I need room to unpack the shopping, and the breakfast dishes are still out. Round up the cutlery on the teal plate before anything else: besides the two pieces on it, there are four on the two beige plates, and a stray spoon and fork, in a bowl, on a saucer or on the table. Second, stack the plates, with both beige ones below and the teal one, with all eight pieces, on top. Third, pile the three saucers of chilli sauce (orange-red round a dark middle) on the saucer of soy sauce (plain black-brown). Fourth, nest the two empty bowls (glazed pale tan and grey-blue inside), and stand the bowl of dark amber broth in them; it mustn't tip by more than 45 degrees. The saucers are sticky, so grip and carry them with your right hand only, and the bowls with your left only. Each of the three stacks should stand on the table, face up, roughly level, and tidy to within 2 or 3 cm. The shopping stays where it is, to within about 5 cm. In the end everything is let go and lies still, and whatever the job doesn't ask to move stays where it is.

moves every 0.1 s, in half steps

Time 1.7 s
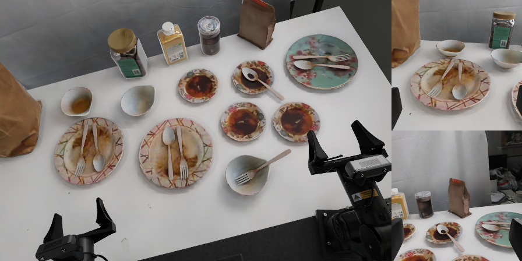C564 R556653321480501598597514520100 L407665287469518593595498532100

R491506502493496494460
R485510505489492487460
R468524505475482465460
R453532505467472447465
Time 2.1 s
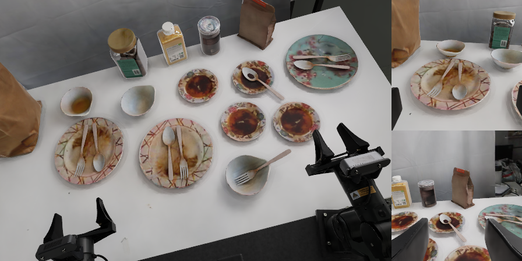C564 R553656322475512596597508525045 L407665287469518593595498532100

R444540503459460422477
R440546502456450409492
R443546499458442402500
R449544498460438400500
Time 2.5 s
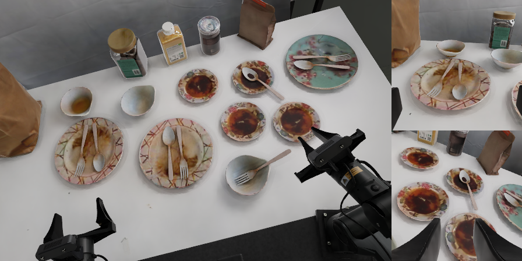C564 R544663321465550579581473552030 L407665287469518593595498532100

R454544495462434400500
R454542495464430401500
R458544494468426402500
R460542495469424404500
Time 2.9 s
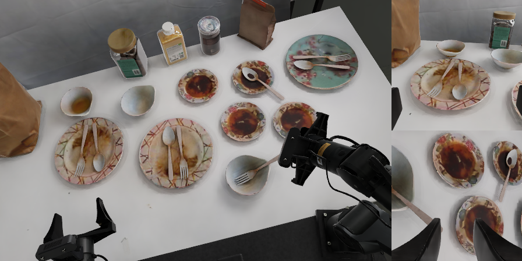C564 R537670320475581553532456584030 L407665287469518593595498532100

R462546495469422404500
R462548495469422406500
R470550495471432415500
R479550495473440424500
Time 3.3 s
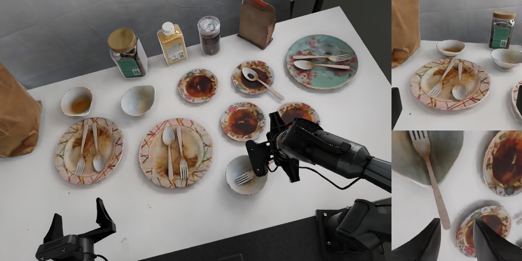C564 R531679319503595530475471593030 L407665287469518593595498532100

R493542496479460442500
R500532500484474457500
R503516503491486475500
R503506503495492486500
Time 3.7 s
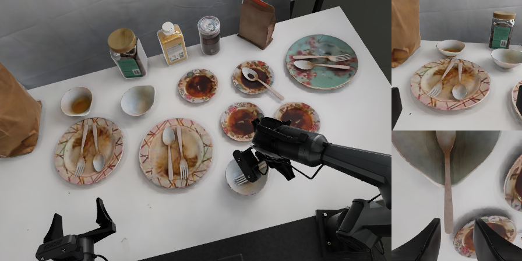C564 R530683319519595524458486589030 L407665287469518593595498532100

R503500503499496494500
hold
hold
hold
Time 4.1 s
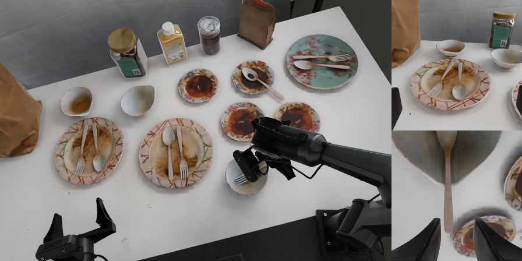C564 R530683320520595524457486589030 L407665287469518593595498532100

hold
hold
hold
hold
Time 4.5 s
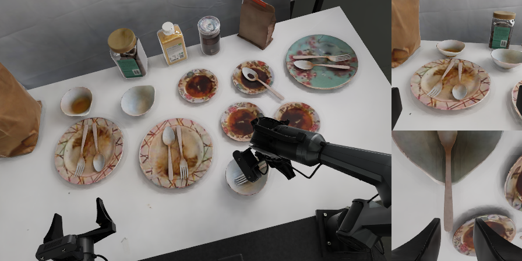C564 R530683320521595524456487589030 L407665287469518593595498532100

hold
R502510500
R504518501
R512544501
R521568497498504500500
R520578503
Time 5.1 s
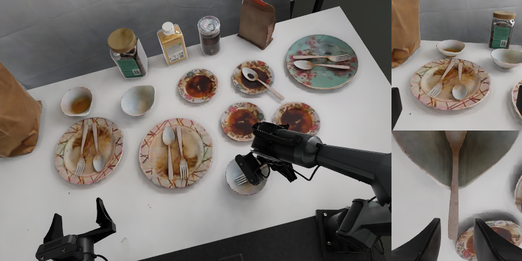C564 R532690319522595523455489588030 L407665287469518593595498532100

R519574509
R514558511
R510544509
R507526506
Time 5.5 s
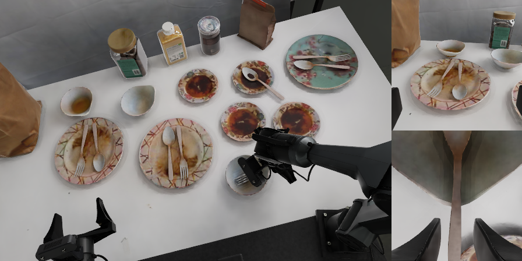C564 R533698321522595524455488589030 L407665287469518593595498532100

R506516501
R506510499
R506508499
R507506497
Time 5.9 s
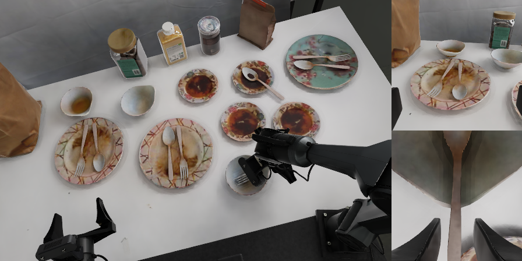C564 R534699321522595523455488589030 L407665287469518593595498532100

R507506497
R504506499
hold
hold
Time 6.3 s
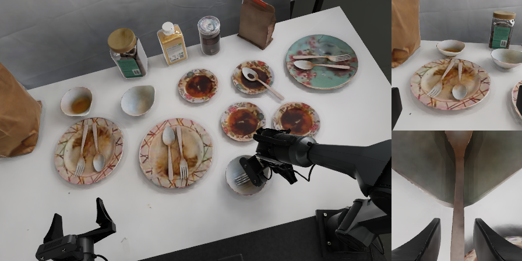C564 R535700321522595523457488589030 L407665287469518593595498532100

hold
hold
R500500500500498500470
R500500500500500500470
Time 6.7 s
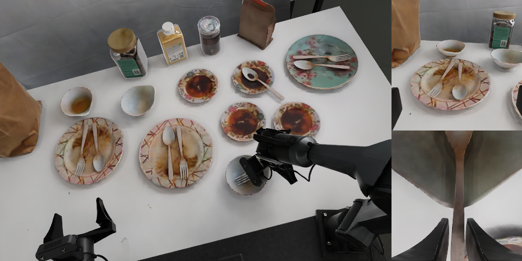C564 R535700321522595523457488589013 L407665287469518593595498532100

R500500500500500498485
R500500500500500498490
R500500500500500500490
R498500500500498500490
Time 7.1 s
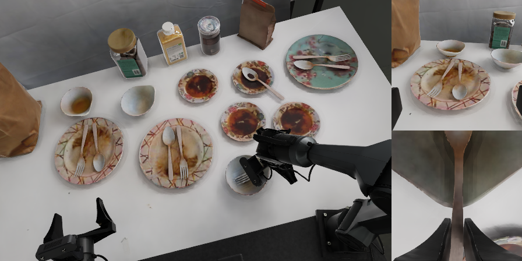C564 R535700321522595523457488589011 L407665287469518593595498532100

R498486500
R500474500
R512454519504508507490
R524434537507518512490
R554436575505538514490
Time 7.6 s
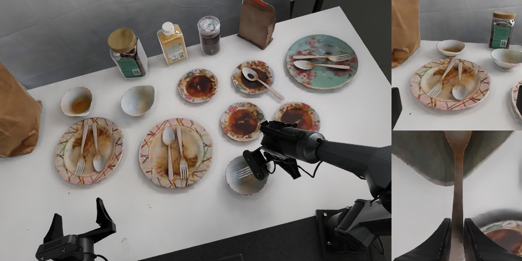C564 R538695325521595524463485592011 L407665287469518593595498532100

R576446602501552513490
R594462625495556511490
R602476633491554512490
R605488636489544514490
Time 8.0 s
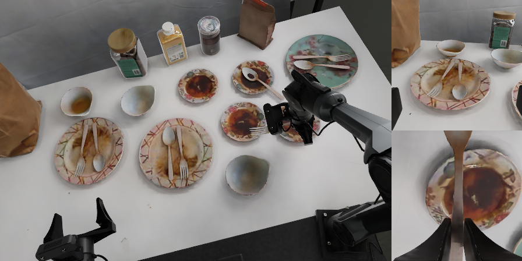C564 R553689346522596515494486599011 L407665287469518593595498532100

R605492636488538516490
R605494636493526519490
R605496636497520520490
R603502638503510521490
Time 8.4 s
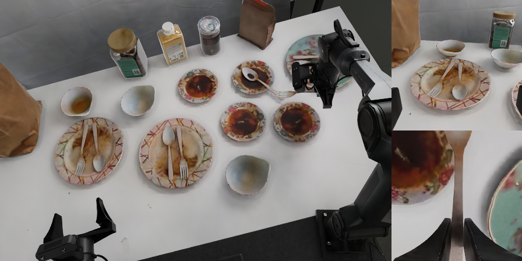C564 R572691369515598509513489599011 L407665287469518593595498532100

R603506638508506520490
R597518630510502517490
R590528622511500515490
R561548589504496511490
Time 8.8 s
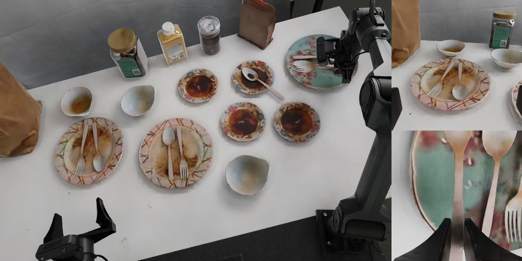C564 R589697391508599513517486598011 L407665287469518593595498532100

R538564558497494512490
R512556526496496509490
R500540510497496505490
R494512507
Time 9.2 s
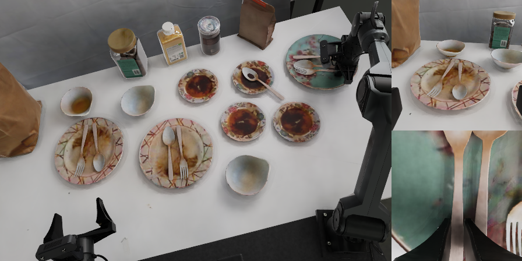C564 R593707395504600509516491598011 L407665287469518593595498532100

R496494507
R495496505
R495496505
R495496505
R497496505
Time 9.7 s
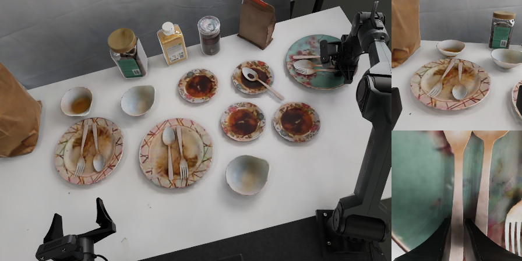C564 R593707395504600509515490598011 L407665287469518593595498532100

R497496505
R497496503
R498496501
R500496502
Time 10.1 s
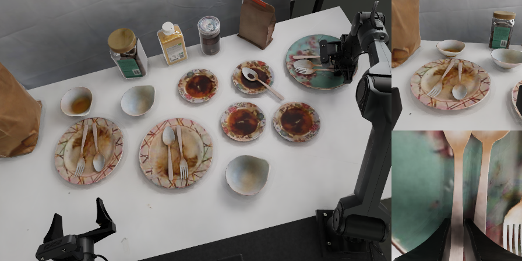C564 R592707396503599510515490598011 L407665287469518593595498532100

R500496502
R500496500
R500496500
R500496500
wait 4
R500496500502500500514
R500496500502500500513
R500482498500500500510
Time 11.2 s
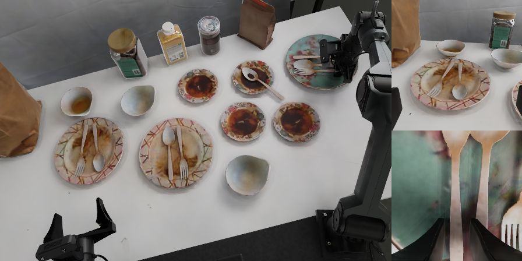C564 R592707396503599510515490598023 L407665287469518593595498532100

R500472498
R481446491504506501500
R463420489508512500500
R415420476506528499500
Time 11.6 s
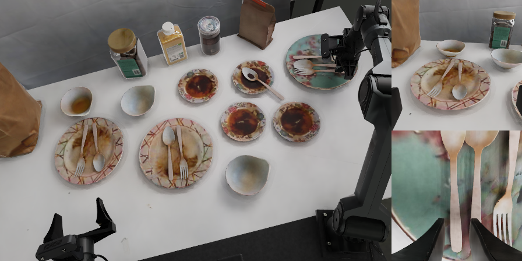C564 R589698395503599513519486597023 L407665287469518593595498532100

R373432466501542502500
R342456456497558503500
R336468453497568503500
R339478451501570502500
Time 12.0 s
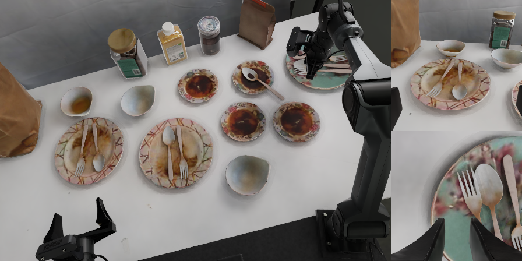C564 R563690389505599513546486588023 L407665287469518593595498532100

R343482452503566503500
R368494460504550501500
R390504468502538500500
R435518478499524498500
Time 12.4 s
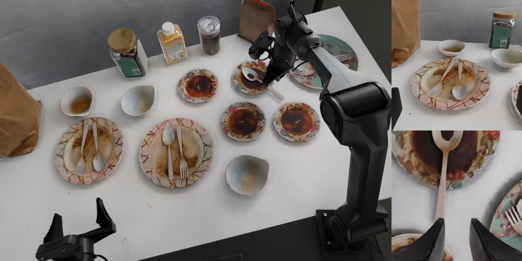C564 R539688383507599513567486573023 L407665287469518593595498532100

R474528488495518495500
R497526495495510495500
R507522497495506495500
R506514499497504495500
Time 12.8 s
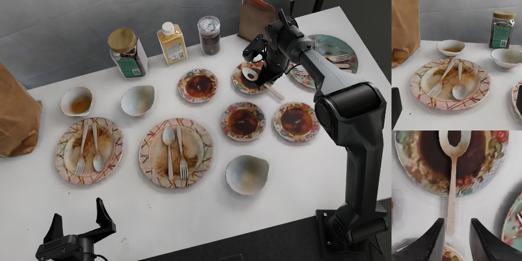C564 R537690382508599511571486569023 L407665287469518593595498532100

R506512499
R504512499
R504510499
R504508499
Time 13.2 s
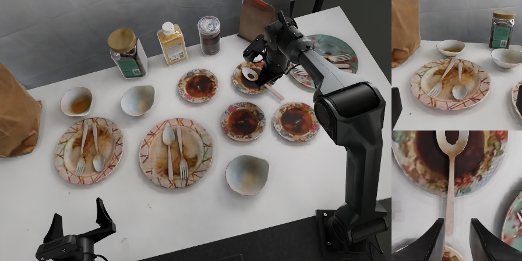C564 R537691382509599511572486568023 L407665287469518593595498532100

R504506501
hold
hold
hold
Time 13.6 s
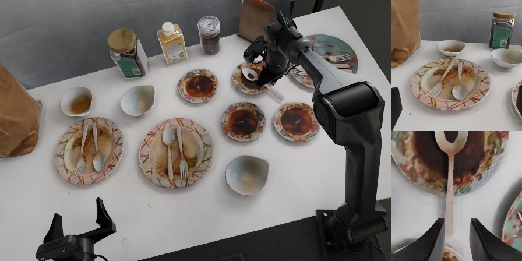C564 R538692382510599510572486568023 L407665287469518593595498532100

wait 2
R500508500498500500507
R500516500496500499507
R501542494494504499500
R500562490492506498500
